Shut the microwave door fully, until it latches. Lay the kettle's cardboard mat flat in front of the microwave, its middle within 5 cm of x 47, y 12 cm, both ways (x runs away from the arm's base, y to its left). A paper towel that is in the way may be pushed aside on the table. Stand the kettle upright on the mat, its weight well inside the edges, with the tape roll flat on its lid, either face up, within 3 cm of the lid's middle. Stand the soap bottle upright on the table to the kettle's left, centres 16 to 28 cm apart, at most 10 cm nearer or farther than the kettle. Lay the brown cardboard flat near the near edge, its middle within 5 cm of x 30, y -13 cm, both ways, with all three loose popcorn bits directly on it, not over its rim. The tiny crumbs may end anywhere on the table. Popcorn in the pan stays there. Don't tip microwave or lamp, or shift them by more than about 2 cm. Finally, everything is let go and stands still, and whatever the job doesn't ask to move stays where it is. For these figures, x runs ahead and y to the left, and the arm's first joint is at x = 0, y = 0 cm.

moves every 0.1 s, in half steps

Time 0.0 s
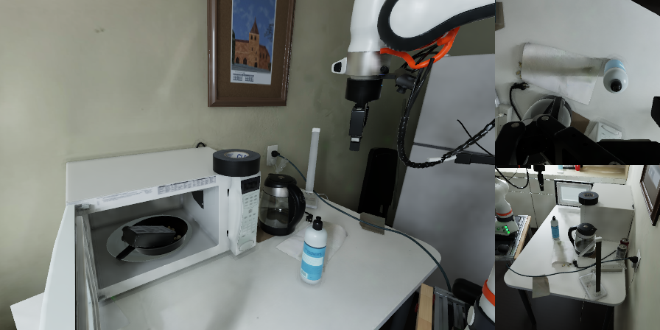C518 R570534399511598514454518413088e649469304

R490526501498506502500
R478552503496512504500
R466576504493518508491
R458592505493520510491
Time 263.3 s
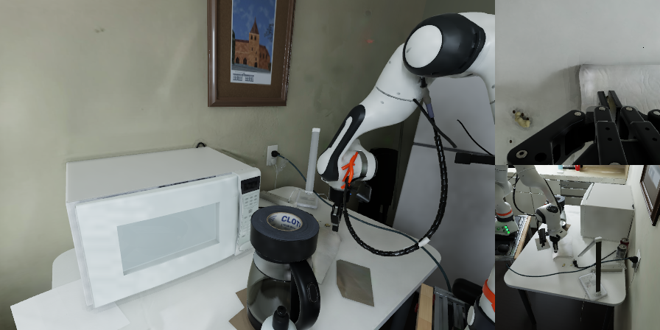C518 R589627448501600492449494414008e600477372

R504476402496486500493
R503476398496486502493
R501476394496486502493
R501478384494484500493
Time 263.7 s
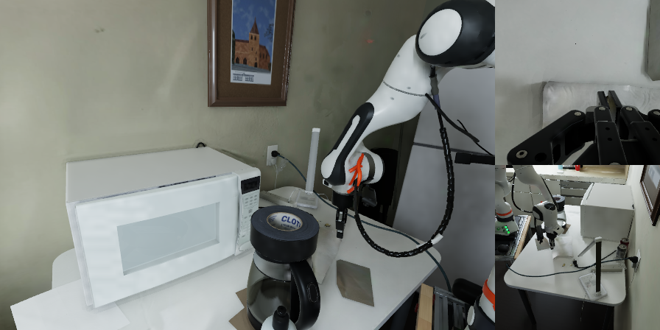C518 R588626436503599489455492411008e602474367

R502478404496486502493
R502482402496488502493
R503484398496488502493
R503490390494486500493
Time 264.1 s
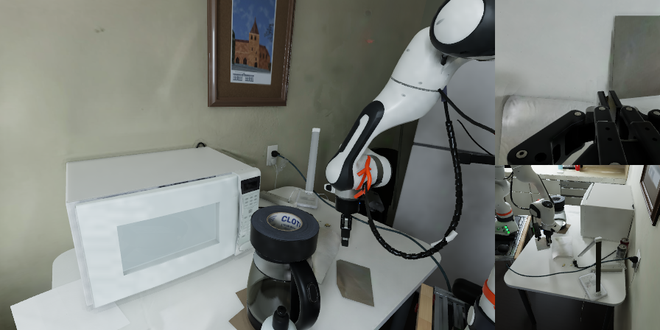C518 R588626424505599486460489409008e603471362

R502488412496488500493
R503502424500492502493
R504512438
R506520442500496502493
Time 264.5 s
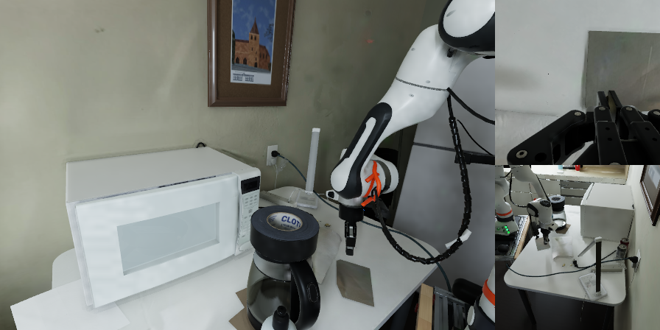C518 R589628416507599485464488408008e604469360

R503514452
R498518464
R498520472
R498524476
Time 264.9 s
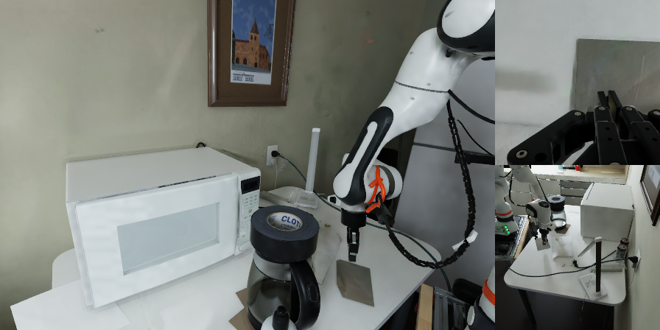C518 R589631412507599485464488407008e603470360

R500524476
R499524478
R501522480
R501520480
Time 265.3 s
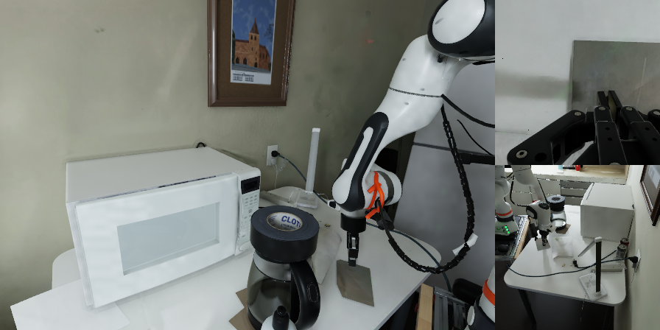C518 R589634411507599485464488408008e601471362

R501518482
R501512482500498506514
R503506484500498506513
R503502486500498506513
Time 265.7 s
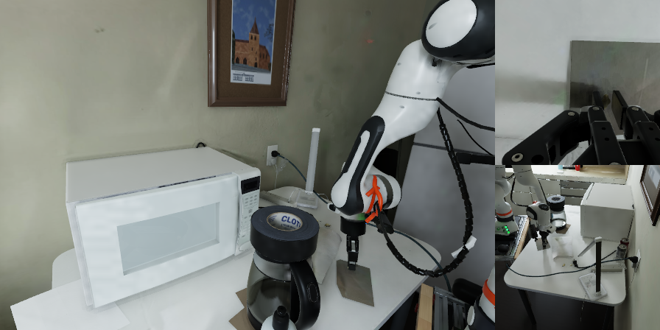C518 R589636410507599485463489408019e600472364

R503498486
R503498486
R503498486
R503496488
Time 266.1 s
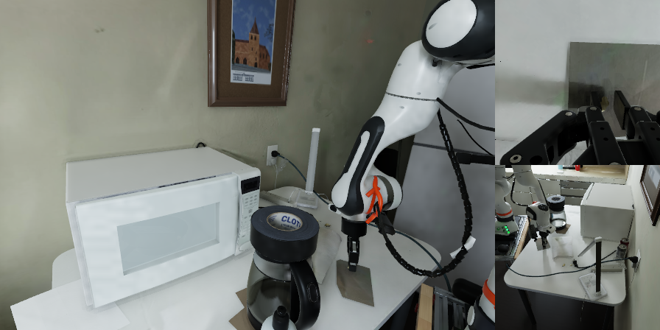C518 R589637409506599485464488407021e600472364

R503496492
R500494494
R500494494
R498494496
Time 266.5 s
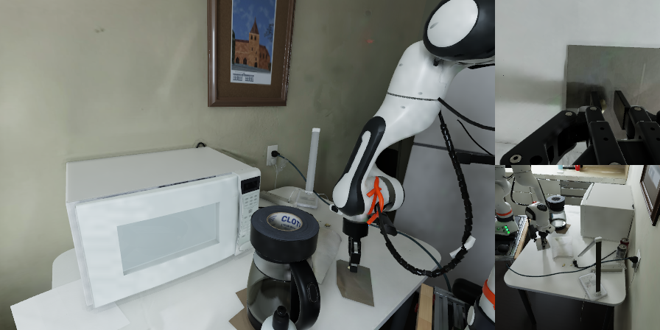C518 R590637408505599485465487407021e601472364

R498494498
R498494502
R498496502
hold
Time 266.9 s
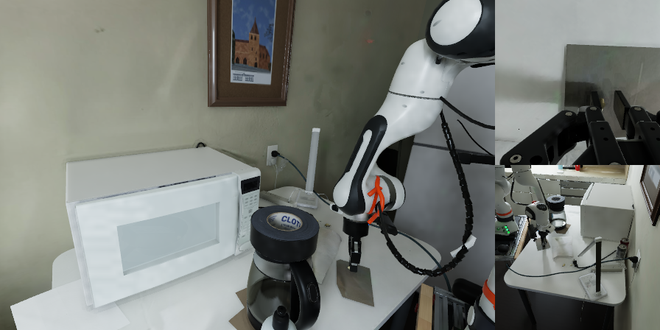C518 R590636408505599485465488407021e602471363

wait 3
R498470504
R497438510
R497418542500492500500
R499406572504486502500
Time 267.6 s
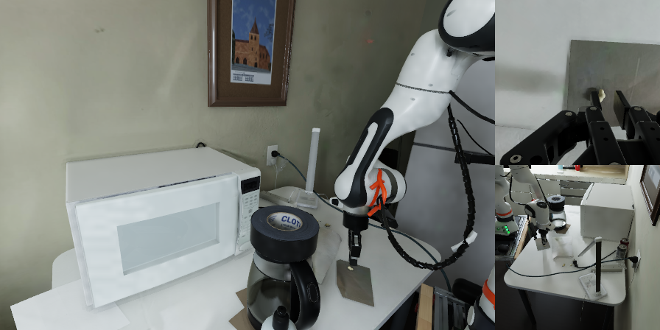C518 R589630411504599485467488406021e604469360

R500430594506482502500
R505460603504478502500
R511488605504476502500
R515504583500480498500
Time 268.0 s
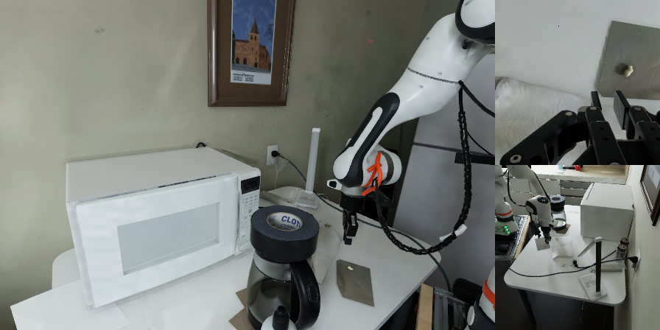C518 R588621424501600490476491403021e608467357

R514516587500480498505
R510522593500478500505
R507524605500476500500
R504524588500480500500
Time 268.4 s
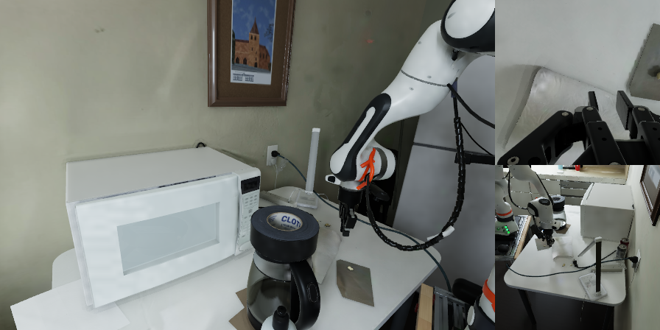C518 R590620436501600493486494401026e607470361

R502524590500480500500
R500526594500478502500
R499524604500476504500
R500524586498482502500
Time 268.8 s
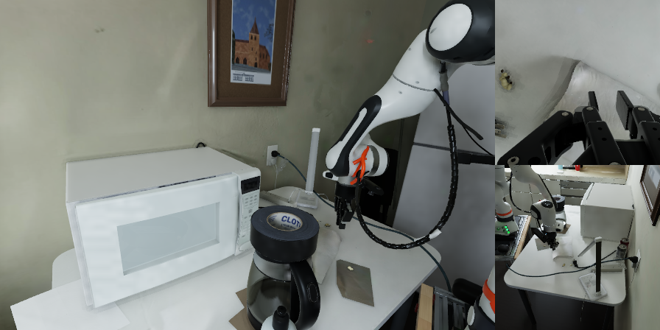C518 R591620448499600496497496400026e606473367

R500526590498482502500
R498528594500480502500
R498528600500476504500
R496528586500480504500
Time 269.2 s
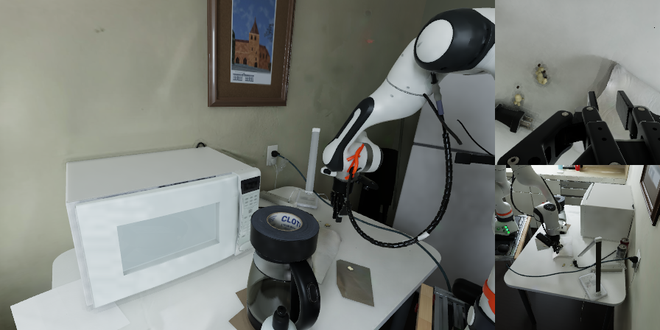C518 R592620459498600498506498400026e606477373

R497530580498482502505
R496530570498484502505
R494528564498486502500
R494528556498488502500
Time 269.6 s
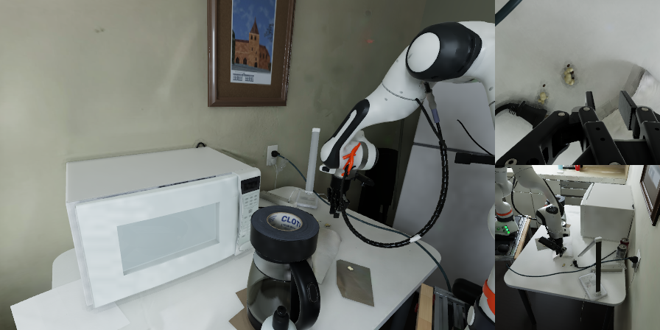C518 R593621468497600499513500401031e606480378

R495528548498490502500
R493526540496492502500
R494526536496492502500
R494526534496492502500
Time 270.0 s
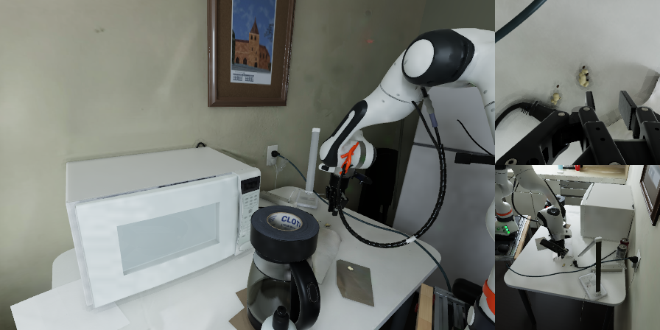C518 R593621473496600500517501401031e606483380

R494526532496492502500
R494526530496494502500
R494526526496494500500
R493526520
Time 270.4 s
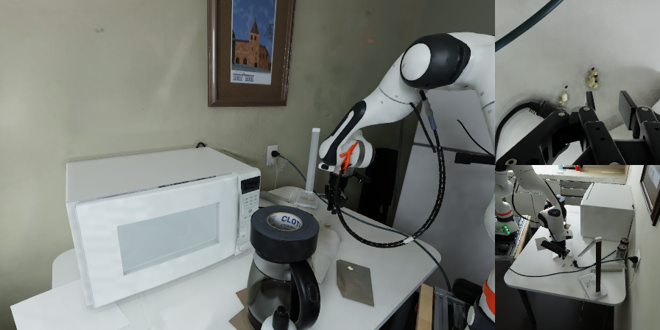C518 R593621476495600500519501402031e607484382

R493526514
R493526510
R493526508
R495524508
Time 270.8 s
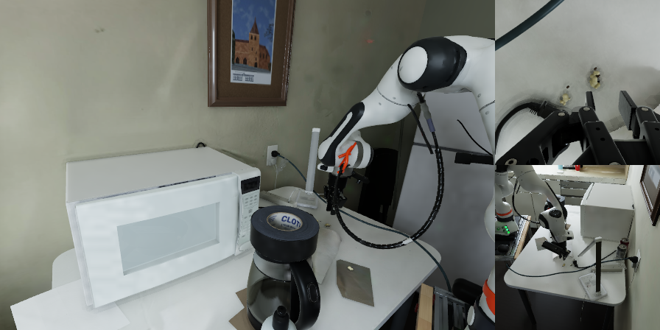C518 R592623476495600499520500402031e606485383

R497518508
R500510506
hold
R500494500
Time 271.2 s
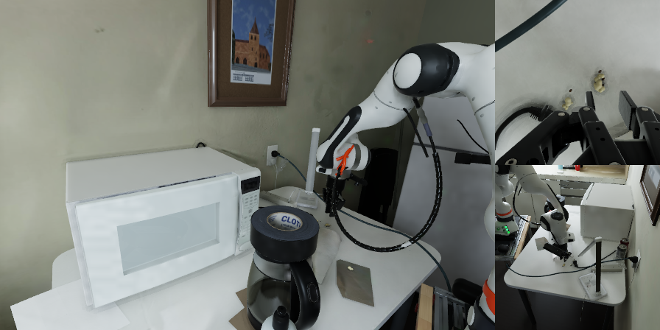C518 R592625478495600498521499402031e606488385

R500492498
R500494496
R500494494
R500496494
R500496494
R500496494
R500496494
R500496494
R502496494
R502496494
R502498494
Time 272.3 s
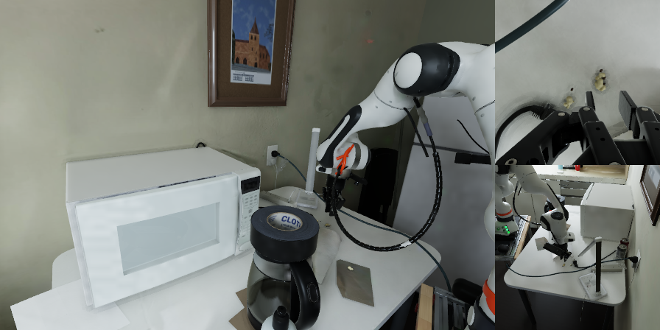C518 R592624478495600498521499402031e606487385

R502498494
R500500496
hold
hold
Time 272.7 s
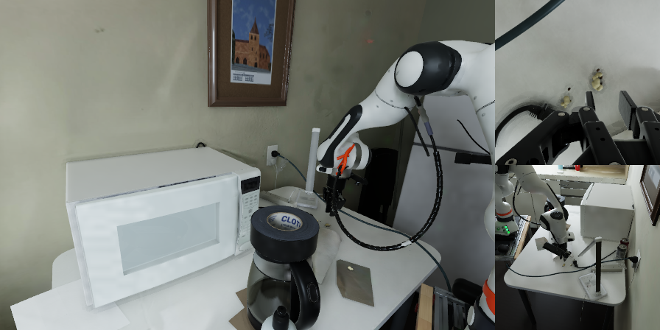C518 R592624477495600498521499402031e606487385

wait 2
R498520502502496500500
R496542502502490500500
R496558502502490500500
R495572508502492500500
R497570512
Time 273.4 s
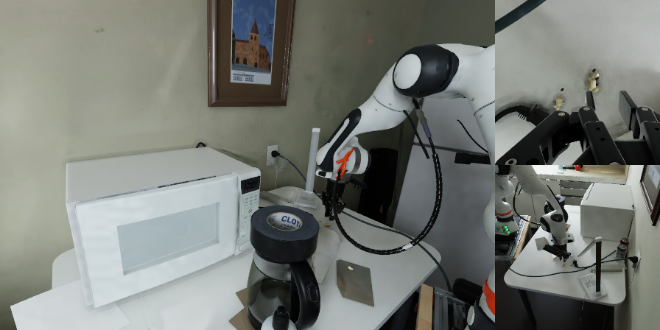C518 R591629475495600497525498403031e606489386

R499560516
R499548520
R496538524
R496532526
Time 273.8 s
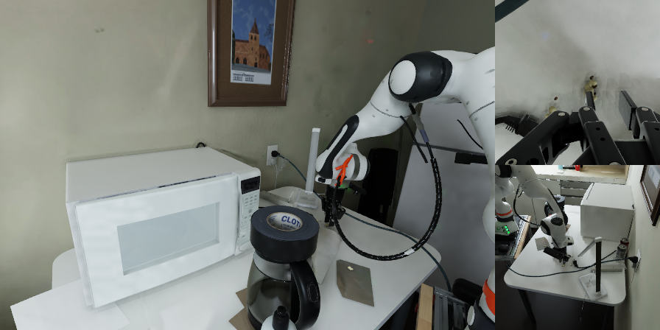C518 R591634474496600496525498403031e606491388

R496532526
R496528526
R496524526
R496522526
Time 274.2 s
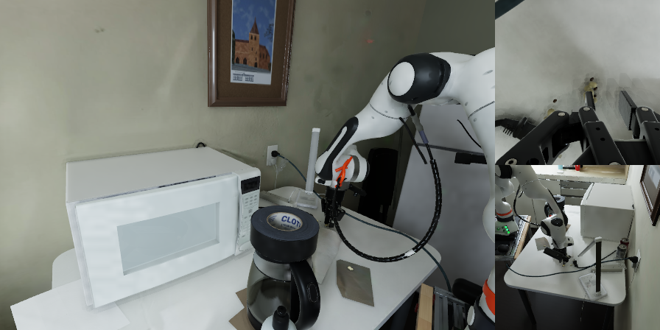C518 R591636474496600496526498403031e605492389

R496520528
R496518528504500500469
R496520526504500500469
R497518522504500502472
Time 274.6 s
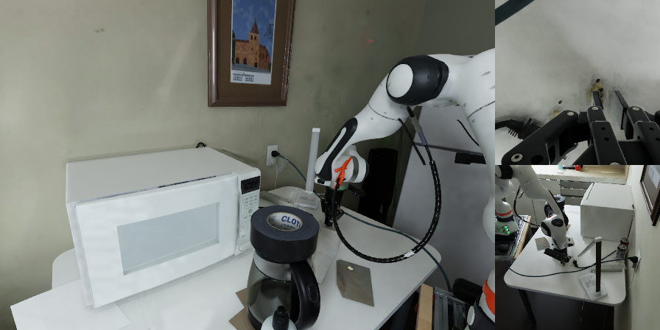C518 R591636476496600498526499403013e605493390

R497516516502500502482
R500512506500500500492
R502512498
R500512496
R500512494
R502512494
R502512494
R500512494
R500512494
R502488496
R504462496
